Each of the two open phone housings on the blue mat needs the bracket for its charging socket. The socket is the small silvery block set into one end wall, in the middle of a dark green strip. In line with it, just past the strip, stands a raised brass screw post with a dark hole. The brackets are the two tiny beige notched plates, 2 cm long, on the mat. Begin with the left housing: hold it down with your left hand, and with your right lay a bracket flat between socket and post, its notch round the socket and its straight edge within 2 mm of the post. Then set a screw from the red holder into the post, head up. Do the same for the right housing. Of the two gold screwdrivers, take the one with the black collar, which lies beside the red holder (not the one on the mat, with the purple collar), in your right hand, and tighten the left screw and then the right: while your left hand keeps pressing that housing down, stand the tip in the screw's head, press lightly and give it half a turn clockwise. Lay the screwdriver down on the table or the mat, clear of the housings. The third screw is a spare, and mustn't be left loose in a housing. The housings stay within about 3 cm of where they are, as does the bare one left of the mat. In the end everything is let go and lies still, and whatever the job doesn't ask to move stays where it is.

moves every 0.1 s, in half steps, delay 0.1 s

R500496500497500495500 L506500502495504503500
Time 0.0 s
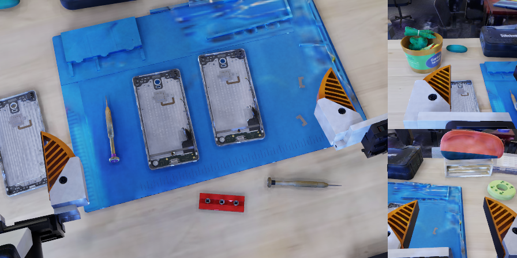C571 R556657329468512594594496533097 L441651298474506596596503526096

R499492498494498490500 L511498505490508506500
R499484498487496478500 L525494509476518514460
R497470497482492466500 L538480512470528521460
R492458498477486453500 L553464518461542529460
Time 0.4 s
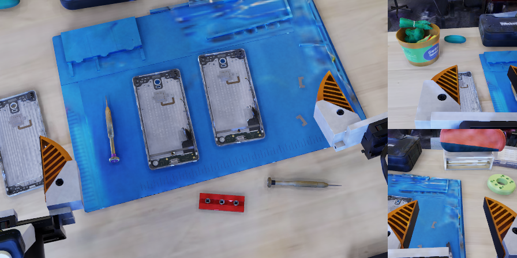C571 R557658329469522592594491534097 L443655299479519596598509520057

R490464499470482442500 L564466523456552532460
R487476501462474432500 L575478528450566532460
R484490500455466426500 L584488528448578532472
R482506504450458421460 L591500530452588527488
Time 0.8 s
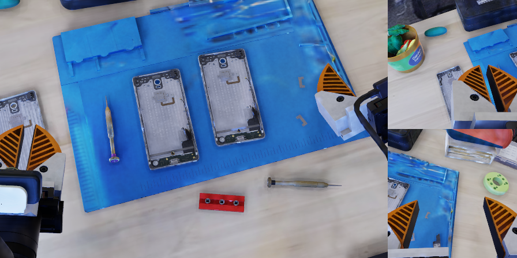C571 R555651331470548583584472546097 L452651305500543590597523489000

R481520501447450420460 L595506531454596519500
R481538501444442421460 L595518531463600509500
R482550499441436425470 L593522533469602498500
R482564497439434432480 L587532529479598486500
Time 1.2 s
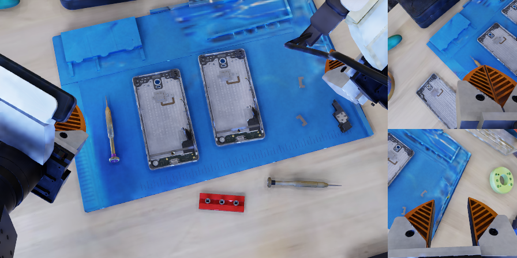C571 R551655336478580557556463574033 L463657314532567567580519443000

R481568495440430439494 L583530532488592476500
R483574493441432449500 L572532531498582468500
R485578488441434456500 L566534532501572463500
R488578482447442465500 L554532529508558461500
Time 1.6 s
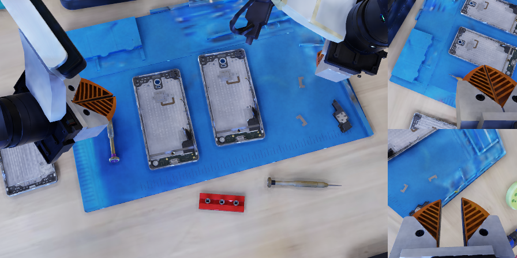C571 R547666340491596525521478595028 L472668321562568539551503414000

R487572480453446473500 L546528529511548459500
R490560477464458480500 L536522520512536464500
R490550477471468486500 L529516516511526468500
R492536477479478492500 L521504506509516475500
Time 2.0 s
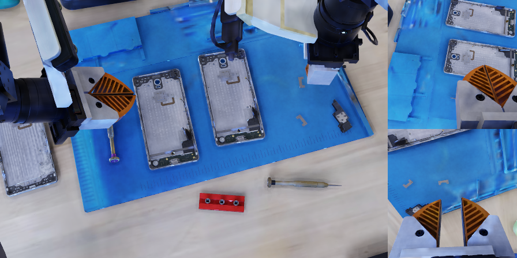C571 R545677340498600507501493600028 L476677326576559528535499406000

R493526480485486494500 L516498502507508481500
R494518482490492497500 L510492501506504485500
R494518482492494498500 L508494500504502486500
R499518481490496497500 L509498496499502487500
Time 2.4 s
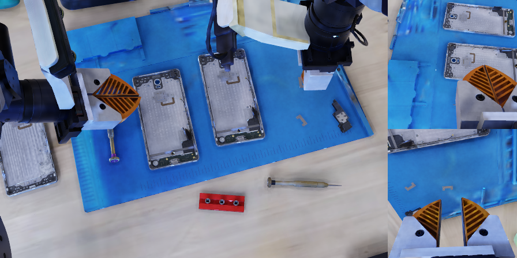C571 R544680340499600504495496600028 L478679327579555526531502405000

R502518478488496497500 L508498492497502487500
R502516476488496497500 L508496492497502487500
R502516476486496496500 L509492490497502487500
R505516474486496496500 L509492490495500486500
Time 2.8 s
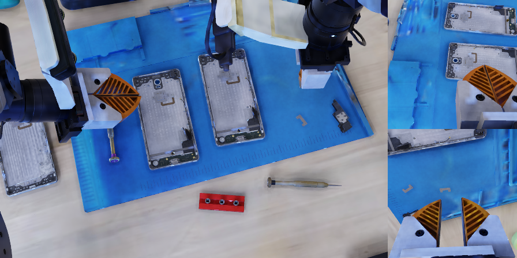C571 R543680341499600505495495600028 L478680327579555526530502405000

R505516474486496496500 L508490492495500486500
R505512474488496497500 L508492492495500488500
R502508478490498497500 L506496491496500493500
R501504482492498498500 L504496493497500495500
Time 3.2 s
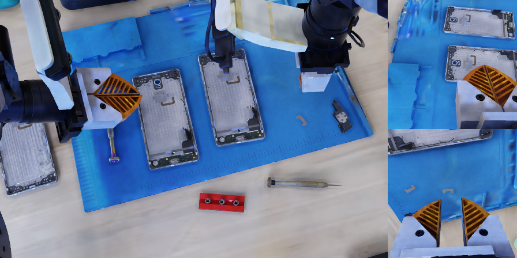C571 R544682339500600501494499600028 L478679327582552526530500405000

R501502490 L502498494
L501500496
hold
hold
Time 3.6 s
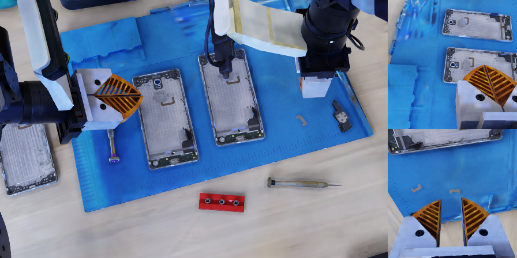C571 R544682337501600499493501600028 L479679326582550526530499405000

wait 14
R498504506
R496512507
R493524511
R492530514
R492528514
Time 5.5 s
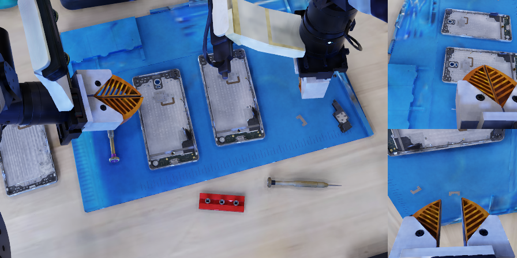C571 R543684338501600498493502600028 L479679326583550525530499405000

R494528509
R497526505
R498526501
R498524501
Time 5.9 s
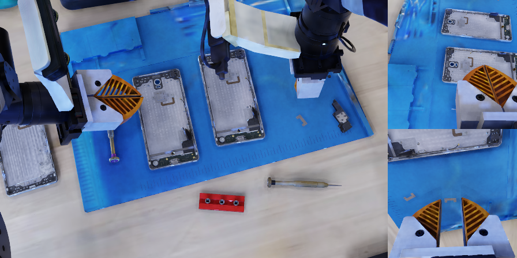C571 R543688339501600499493501600028 L479679326583550525530499405000

R498524499
R498524499
R498520499
R498516499
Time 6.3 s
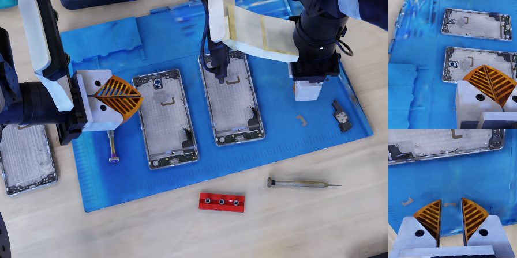C571 R543691339501600499493501600028 L479679326582551525530499405000

R498512499
R499510498
R499508496
R499508496
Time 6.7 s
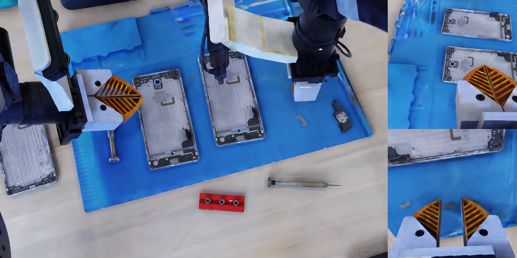C571 R543692340501600500493501600028 L479679326582551525530499405000

R499508496
R499506496
hold
hold
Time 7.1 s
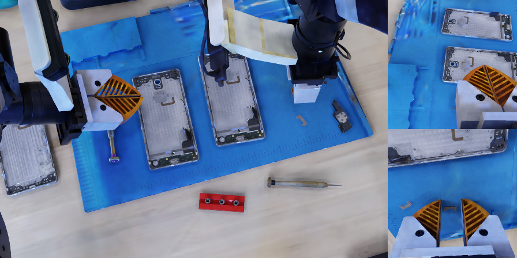C571 R543693339501600499493501600028 L479679326582551525530499405000

R500502500
R500504500
R500504500
R500504500
R500504500
R500504500
R500504500
R500504500
R501504498
R501504498
R501504498500500500495
R501504498500500500495
R501504498500500500492
R499504496498500499492
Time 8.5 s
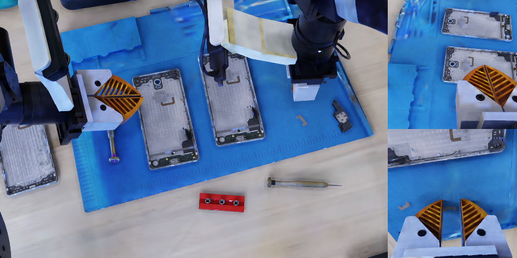C571 R542693340501600501493499600021 L479679326582551525530499405000

R500504494498500499493
R501504490
R501504490
R501504490
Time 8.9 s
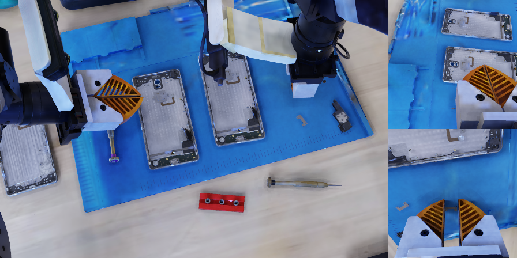C571 R542693340501600501493499600018 L479679326582551525530499405000

R501504490496500501507
R501504490
R501504490
R501504490
R501504490
R501504490
R501504490
R501504490
R501490490 L508498502500502500500
R501478490 L515496506500506500500
R490454485496508501500 L528494511500510500500
R479432478496518501500 L539490518500514500500
R451426466499542502500 L538500520498512499500
R427426464503562503500 L531514516496510499500
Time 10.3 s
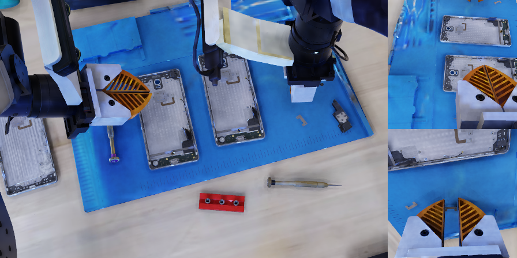C571 R540690336503600497499503600018 L484676328583551522524503403000

R406440450505586503500 L517540507492506498500
R392450445505604503500 L507552506492502498500
R383460440508620502500 L500560508
R378464439508632502500 L500562506
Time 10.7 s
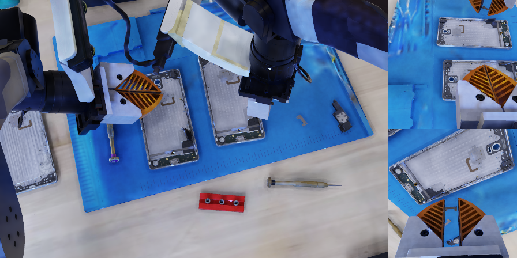C571 R525686327503600497530502595018 L486681328584551519522500402000

R380474444506634502500 L500560500
R386482445504634501500 L501556498
R404482456502624501500 L501548498
R412480465504612501500 L501544498
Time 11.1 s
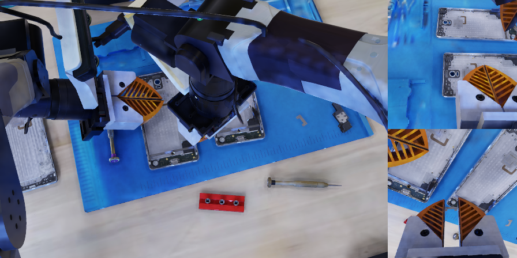C571 R503685313502600498581500559018 L486688328584551519522500402000

R437480479504586501500 L499540496
R457482491506564500500 L499536496
R479488501504542499500 L501528498
R488492507506526500500 L501524496
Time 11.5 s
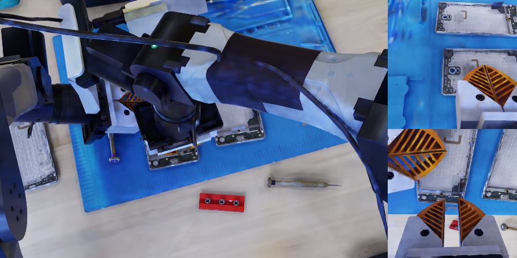C571 R495685308502600497596499529018 L486691328584551519522500402000

R491492510506514502500 L501522496
R491492512506508502500 L501522496
R491492512506504502500 L502522494
R493492513506504502500 L502522494
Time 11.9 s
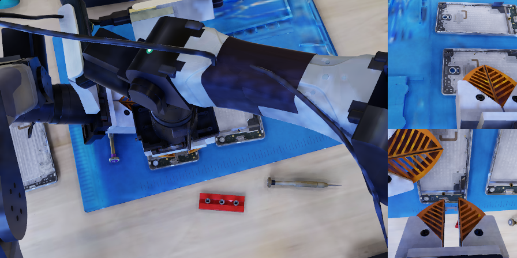C571 R495686307502600497597499524018 L486691328584550519522500402000

R492490514506502502500 L501522496
R492490514508502502500 L499520496
R494490515508502502500 L495520495497500505500
R494490515508502502500 L493520494496500507500
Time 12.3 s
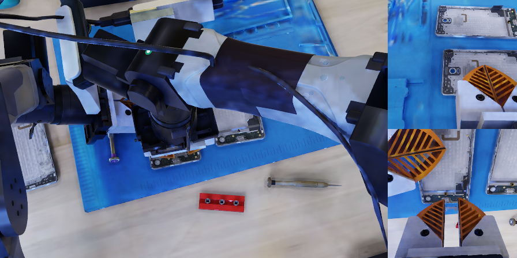C571 R495686307502600497597499523018 L487691328586547519522500402000

R496490515506500502500 L493520494496500507500
R496490515506500502500 L495520495496500507500
R496490514 L495520495496500507500
R497490512 L495520495496500507500
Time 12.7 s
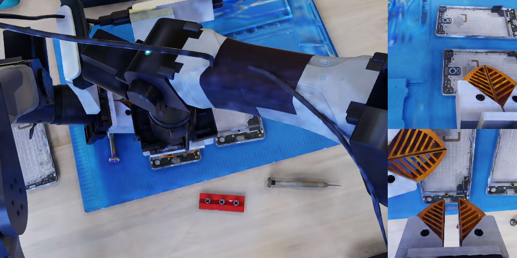C571 R494686308502600498597499523018 L487691328586547519522500402000

R498494508 L493518496496500507500
R498494506 L493518496496500507500
R499496502 L493518496496500507500
L495518495496500507500
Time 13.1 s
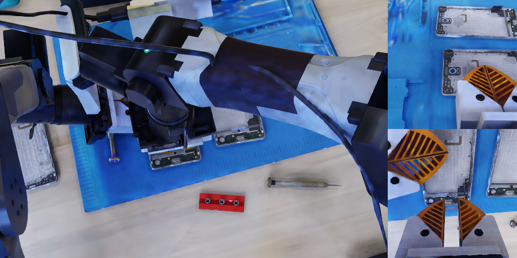C571 R494685309501600500597499523018 L487691328586547519522500402000

L495518495496500507500
L495518495496500507500
R501502498 L495518495496500507500
R499506496 L493518494496500507500
R499514496500502500500 L493518496496500507500
R499520496 L493518494496500507500
R499526496 L495518495496500507500
R502526494 L495518495496500507500
R504530493 L493518494496500507500
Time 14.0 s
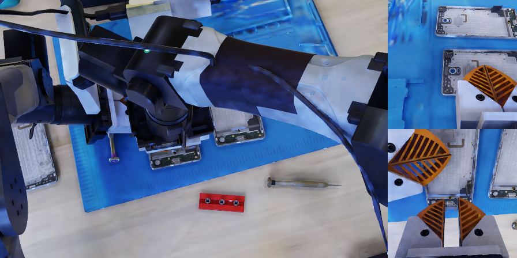C571 R493686309500600500597500522018 L487691328586547519522500402000

R504534491 L493518496496500507500
R506538491 L493518496496500507500
R507534489497502495500 L495518495496500507500
R506530491 L495518495496500507500
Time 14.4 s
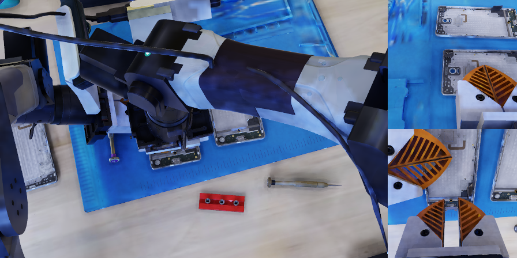C571 R493687309499600501598500522018 L487691328586547519522500402000

R506524491 L495518495496500507500
R506522491 L493518496496500507500
R509522490 L493518496496500507500
R509522490 L493518496496500507500
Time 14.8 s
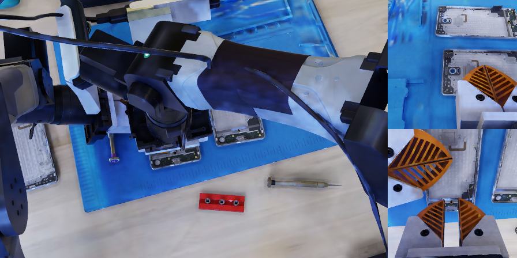C571 R492688309499600501598501522018 L487691328586547519522500402000

R508520492 L495518495496500507500
R503512495 L495518495496500507500
R501504498 L495518495496500507500
L493518496496500507500
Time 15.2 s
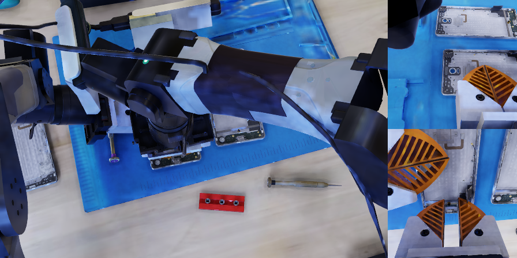C571 R493691308501600500598499521018 L487691328586547519522500402000

L493518496496500507500
L493518496496500507500
L495518495496500507500
R501498498 L495518495496500507500
R499498498 L493518494496500507500
R499500498 L493518496496500507500
R499500498 L493518496496500507500
R498502499 L495518495496500507500
R499504502 L495518495496500507500
R501504504 L495518495496500507500
R500504506 L493518496496500507500
R500504506 L493518496496500507500
R500504508 L493518496496500507500
R502502509 L495518495496500507500
R500502508 L495518495496500507500
R500502506 L495518495496500507500
R498502506 L493518496496500507500
R498502506 L493518496496500507500
R498502506 L493518496496500507500
R498500506 L495518495496500507500
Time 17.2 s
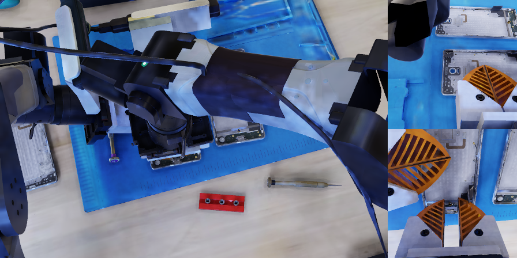C571 R493691308502600499598499521018 L487691328586547519522500402000

R498498506 L495518495496500507500
R498496506 L495518495496500507500
R497496503 L493518496496500507500
R495496503 L493518496496500507500
